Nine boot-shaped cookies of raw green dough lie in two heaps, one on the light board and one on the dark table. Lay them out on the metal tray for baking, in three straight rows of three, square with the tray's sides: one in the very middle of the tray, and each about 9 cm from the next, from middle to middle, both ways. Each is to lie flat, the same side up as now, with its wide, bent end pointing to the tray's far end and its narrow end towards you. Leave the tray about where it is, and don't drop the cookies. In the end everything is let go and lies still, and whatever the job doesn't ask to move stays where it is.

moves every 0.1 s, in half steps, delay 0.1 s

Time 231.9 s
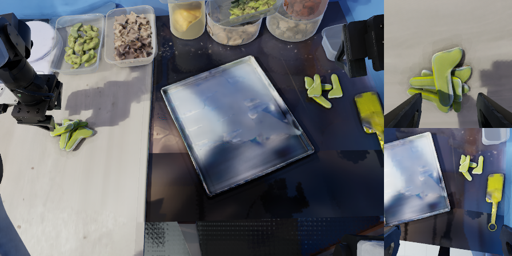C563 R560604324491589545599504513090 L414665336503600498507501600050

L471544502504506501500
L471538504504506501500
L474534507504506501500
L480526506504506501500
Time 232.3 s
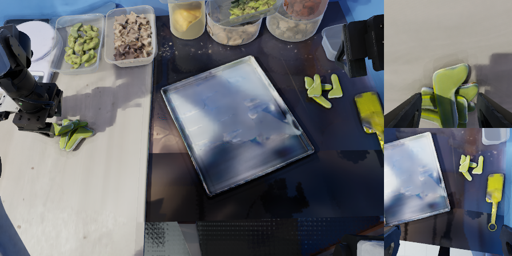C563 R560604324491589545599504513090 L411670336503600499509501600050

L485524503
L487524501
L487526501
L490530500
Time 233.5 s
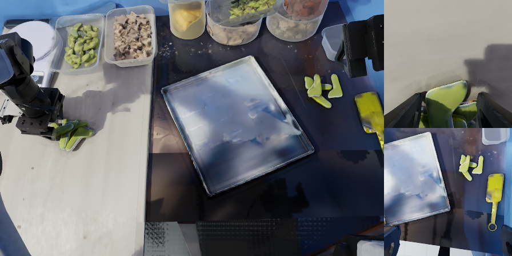C563 R560604324491589545599504513090 L410675336503600500510500599050

L494506499
hold
hold
hold
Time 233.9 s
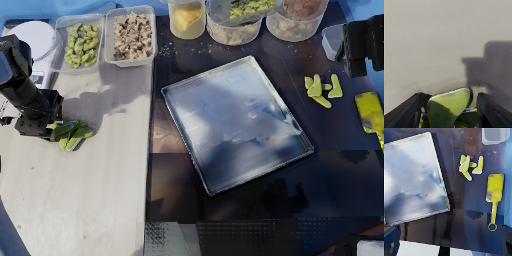C563 R560604324491589545599504513090 L410675336503600500511500599050

L500502500500500500471
L500502500500500500471
L500502498498500500484
L501500496498500500491
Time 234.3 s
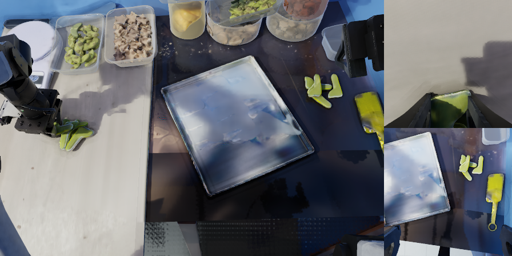C563 R560604324491589545599504513090 L409675336503600501511499599030

L501500496498500500491
L501500496498500500491
R501510504495490495500 L501476496
R504520511492480488500 L501452496
R508540522489472483500 L514436501498510498490
R510554531488468481500 L527422510502522498490
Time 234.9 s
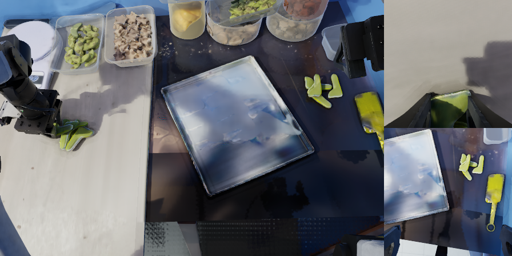C563 R561606326491591541598501519090 L410674336503600499512501599030

R512566539488466481500 L553430519504530499490
R513576546488464481500 L577444522506536499490
R511558537493472484500 L571450521506530499490
R511552537497472487500 L576452526509528498490
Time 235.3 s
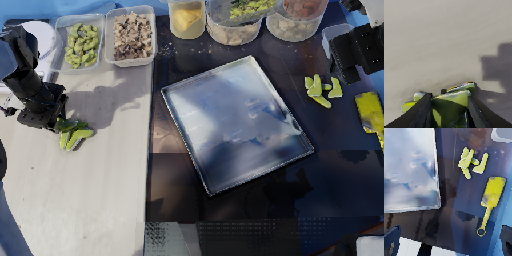C563 R562617331492595531594496534090 L418671338503600497526502596030

R513550537497472487500 L575452530511526498490
R513552537496474489500 L573454532511524498490
R515562538492474488495 L585458534511526498490
R515564538492472488495 L591462533509528498490
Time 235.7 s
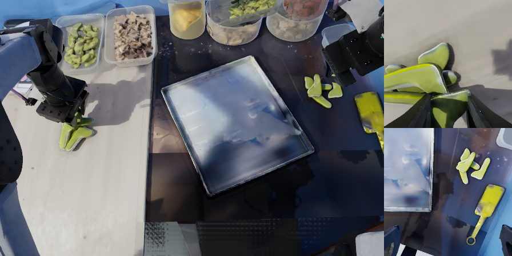C563 R564625336493596528589493545088 L428670341503600499538500592030

R513556535494474491500 L584466530507524497490
R513560535492474490500 L586474528505526497490
R513562535492472490500 L589484525503526496490
R512558531492474490500 L582490519501524496490
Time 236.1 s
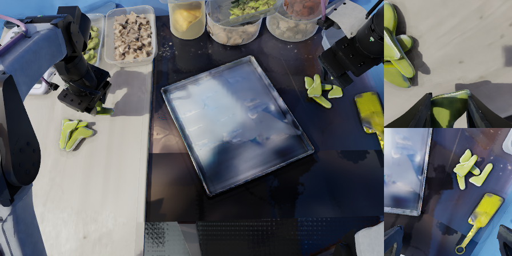C563 R565634342494597523582492556085 L440667346503600503550496586030

R513560533492472490500 L586490520501526496490
R515560534492472490500 L589486523503528496490
R513554533491474492500 L583484523502526498490
R515554536491472492500 L590484521500526498490
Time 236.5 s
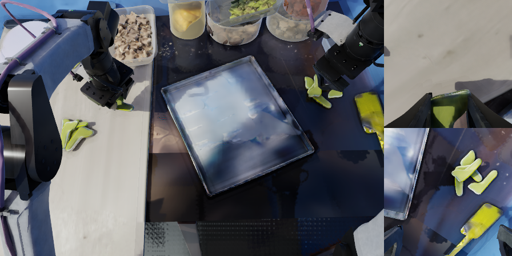C563 R567645347496599515574493567085 L452667350504600504561495579030

R516550542493472492500 L592486519500526498490
R514544540495474493500 L582488517500524498490
R515550538493472492495 L585488514500526500490
R513550535491472494495 L581488513500526500490
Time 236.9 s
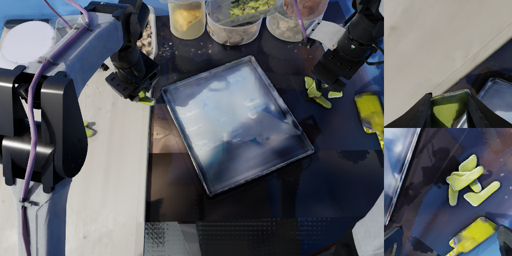C563 R569654353497599510564494577082 L466667355504600505572493569030

R513548535491474494500 L579486512500524500490
R512534523495480497500 L554488503498518500490
R509526516495482497500 L545490499498516500490
R509522514493482496500 L539492498498516502490
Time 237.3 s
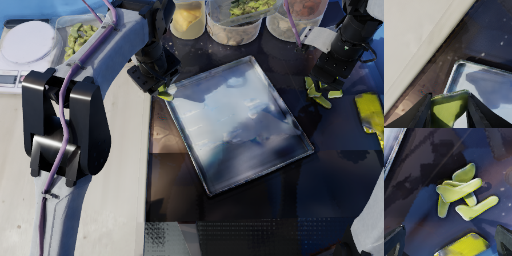C563 R570660357498600508556495583081 L475667357505600506578493562030

R509524516493482496500 L542492503500518500490
R507526508490482498500 L542492503500518500490
R506522501490484498500 L540492496498516500490
R506514501492488498500 L529490496498510500490
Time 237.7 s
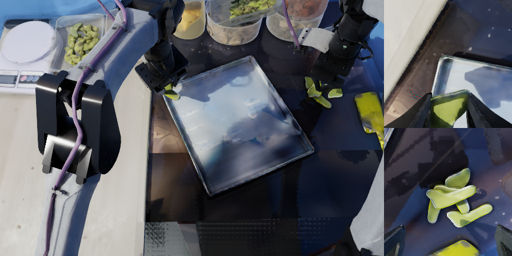C563 R570663360499600506550495586081 L479668359505600506582492557030

R504512499490488498500 L524490495500512500490
R505514497488486500500 L526492495500516500490
R505518497486482499500 L529494498500518500490
R504520493484480499500 L533496501502520500490
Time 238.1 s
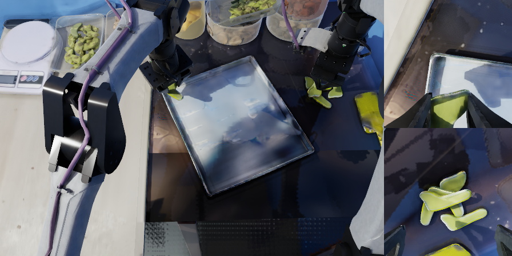C563 R571665363500600505544496590081 L481669359505600506585492552030

R502516488484484499500 L527494497500516500490
R501510484488490500500 L520492494500512500490
R501506484490494500500 L515488495500508500490
R499504484490496500500 L513486495
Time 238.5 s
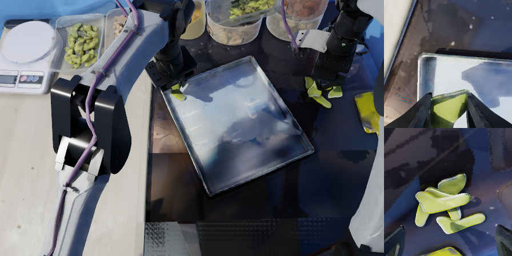C563 R571666363500600503541497591081 L483669359505600505587493548030

R499504484490496500500 L513486495
R499504484490496500500 L515486497
R500506488492498500500 L513490497
R500506492 L509496496
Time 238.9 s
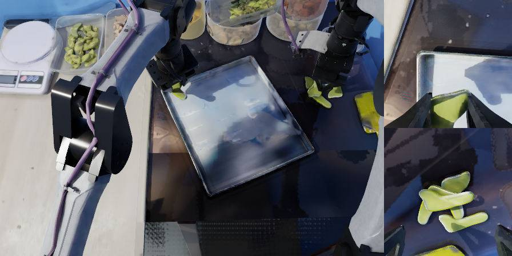C563 R571666362501600500539500592081 L484668359505600506588492547030

R499504496 L503500495
hold
hold
hold
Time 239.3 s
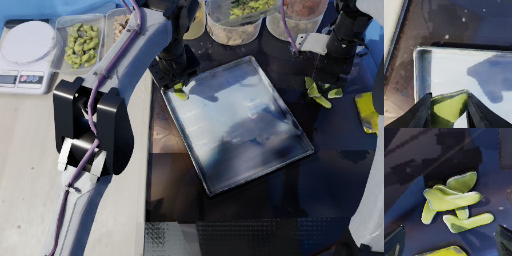C563 R571666361500600498539501592081 L484668359505600505588493546030

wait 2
R495522503502496500500 L502516502
R489540506502494500500 L504526503
R489546506502492500500 L504532503
R487552501500492500500 L503530505502500498490
R483548503500492500500 L507528508
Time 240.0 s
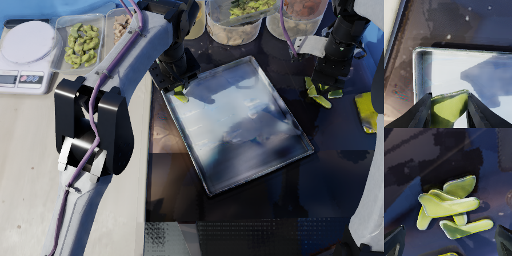C563 R571671362500600499537501593081 L484671358505600504588494546030

R483540505502492500500 L507522508
R485536503500492500500 L508514510507502497490
R490532500 L507516508
R493530496 L507516506
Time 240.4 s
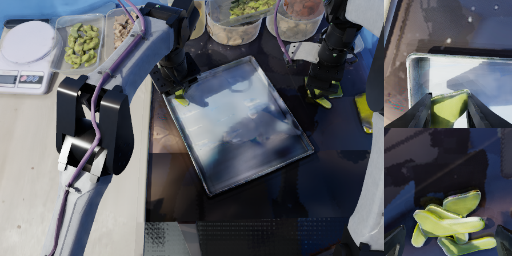C563 R569675363501600499534501594081 L484675358505600504588494546030

R495530495 L507510508507500497490
R493530494 L507510508507500497490
R493530494 L507510506
R495524495 L508496510507500497490
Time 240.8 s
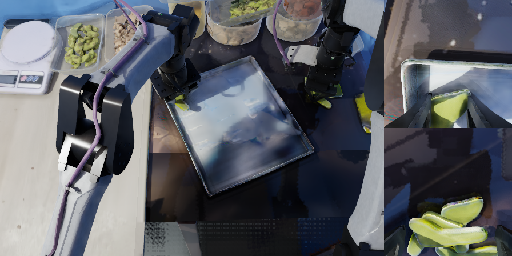C563 R569678363501600499534501594081 L484679358504600504589494546030

R493518494 L508494510507500497490
R495514495 L508494510507500497490
R493514492 L508494510507500497490
R493512492 L508494510507500497490
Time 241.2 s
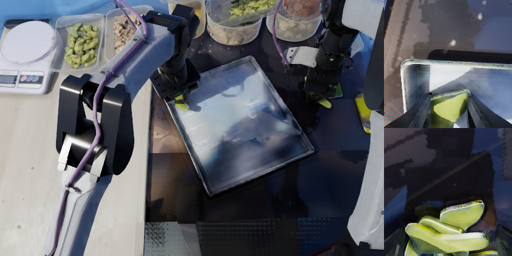C563 R569679363501600499534500594081 L484679358504600504589494546030

R493514492 L508494510507500497490
R495510493 L508494510507500497490
R496506497 L508494510507500497490
L507496508
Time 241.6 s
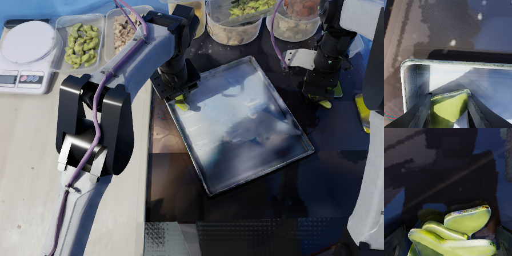C563 R569680363501600499533501594080 L484679358504600504589494546030

L507496506
L505496505
L505496505
R496496497 L505496505
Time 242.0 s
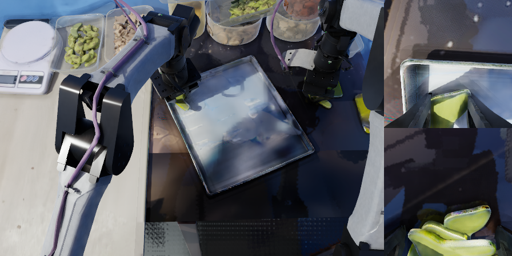C563 R569680363501600499533501594080 L485678359505600506589493546030

R495490497 L504496503
R492496498 L502496500
R490502498
R492502498
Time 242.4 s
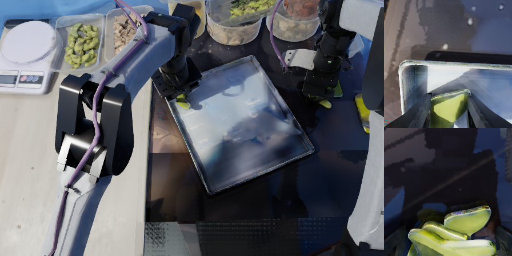C563 R569680363502600499533501594080 L485678359505600507589492546030

R493502496
R493502496
R493502496
R493502496
R493502496
R493502496
R493502496
R493502496499502504469 L500498500500500500516
R493502496499502504469 L500498500500500500516
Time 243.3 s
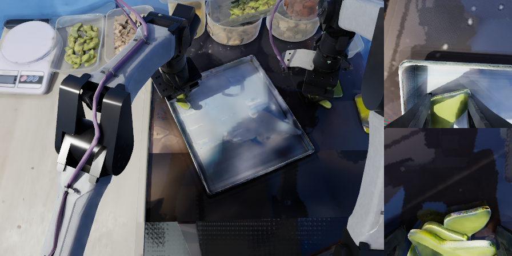C563 R569680363502600499533500594066 L485678359506600507589492546033

R493502496499502504484 L498498498498500500512
R493500494500502502492 L495500497
R495500495500502502492 L495498497
R495502495500502502492 L495498497
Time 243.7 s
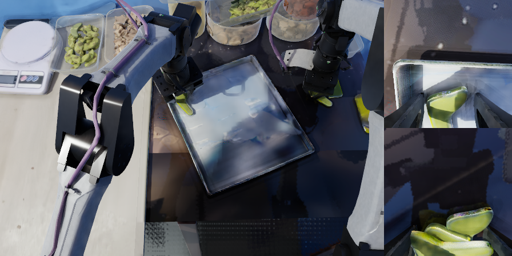C563 R568680363502600500533500595059 L486678359506600507589491545045

R495478495 L494474499
R493454494 L497450504
R487432495499518504490 L491432502502512502500
R482410498500534502490 L481430492499526504500
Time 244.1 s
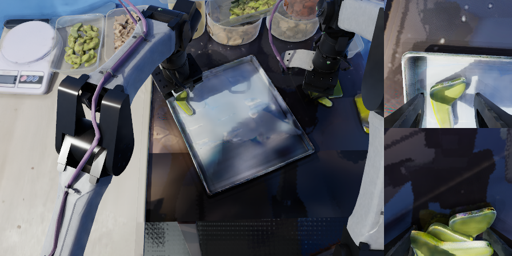C563 R568679361501600497533502594059 L486672360506599508589491545045

R474406507504550501490 L465434481496536507500
R467408512508558500490 L453424478497544505500
R461426508508562500490 L444430482501546504506
R460440506508564502490 L440444483504546503506
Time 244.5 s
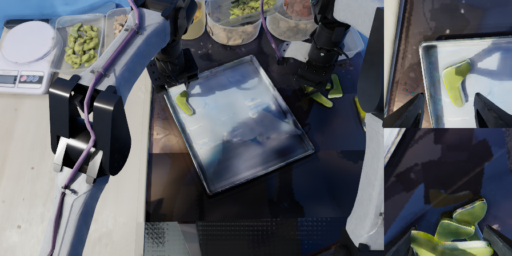C563 R562673361501600495553503585059 L481664356504600504596495529047

R461448510508566500490 L439470481504548503505
R463450513510566500490 L446488487504550503500
R460450514510566500490 L450496496506550501500
R460450516512568500490 L451492500508550500500
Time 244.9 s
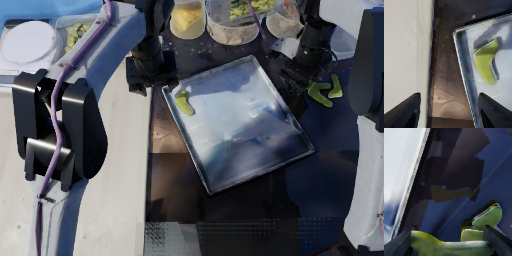C563 R556673359501600494574503567059 L471662350502600499600498508052

R459450518512568500490 L451488500510550500506
R459452520512568500490 L451484500510552500506
R461452521512568500490 L451482500511552498505
R461454521512568500490 L451486500510552500500
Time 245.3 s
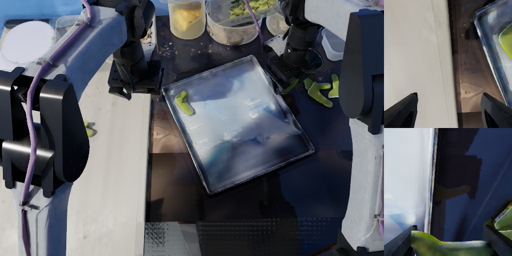C563 R548672359501600495592501539059 L462662346502600498598498483059

R459456518510568500490 L449488498508550500500
R459458518510568500490 L449488498508550500500
R459462518510566500490 L450488496508552500505
R460468516508568500490 L448488493508552500505
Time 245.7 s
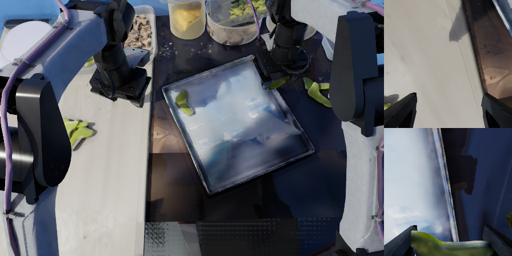C563 R541670359501600496599500515059 L455662344501600497593498464061

R460470514506568501490 L448488495508552500506
R460472516506568501490 L448490495508552500500
R460478514504568501490 L448490495508552500500
R463484511504568499490 L448492493506552499500
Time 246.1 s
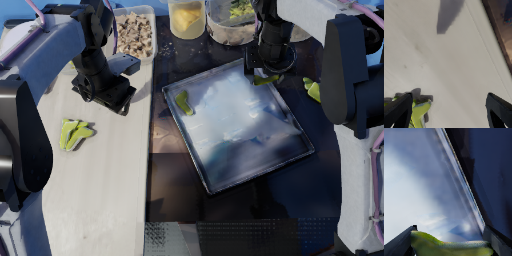C563 R534668359500600498599500486059 L446661340500600496583498444067

R461484510504566499490 L450490494506552499505
R463482511504566499490 L450492494506552499505
R460480514504568499490 L449492489506552499505
R462480515504568499490 L449492489506552499500
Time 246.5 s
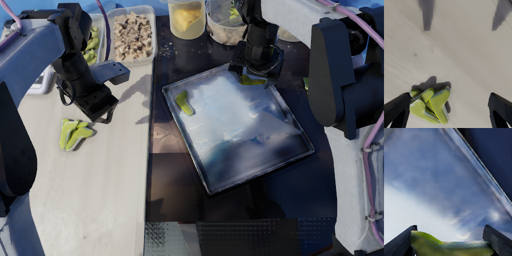C563 R526669359500600498591499459059 L438661337500600496568497427072

R463482513504568499490 L447492489506550499500
R463482511504568499490 L447492491506552499500
R463482511504568499490 L449492489506552499505
R463482513504568499490 L449494489506552501505
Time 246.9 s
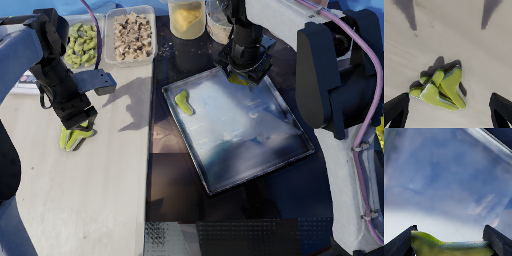C563 R519669359499600498575499434059 L429661334500600496551496414075

R465482511502564498490 L451494490506550501506
R469482510502558498490 L455494491504546501500
R478482510502550498490 L460494494504538501500
R484484507502546498490 L468496495504536501500
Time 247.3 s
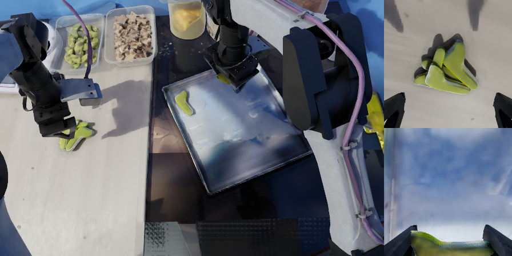C563 R512669359499600498556499417059 L421661331499600496532496405081

R488486508502542498490 L475498495504532501500
R490488508502540498490 L478500496504530501500
R490488510505536497490 L478500497504526501500
R494488511505526497490 L484498501504520501500
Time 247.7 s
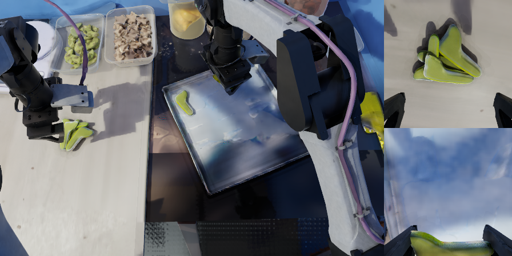C563 R510670359499600498541498409059 L418661330499600495519496402081

R496488511505532497490 L484500501504524501500
R497490514505540497490 L484504499504530501500
R499490514505540497490 L486504499504528501500
R500488512505528497490 L488502500504520501500
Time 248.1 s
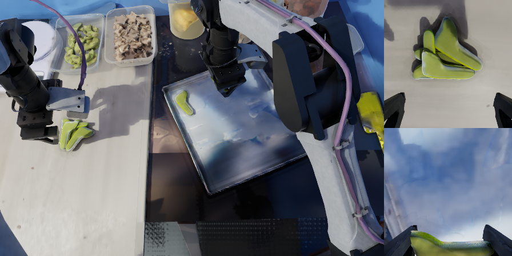C563 R508671359499600497528498404059 L417662329499600495508495400081

R501484513504518499490 L491498502504512501500
R503482513506512499490 L493496503504506501500
R503482515506508499490 L493496503
R503482515506506499490 L493496503
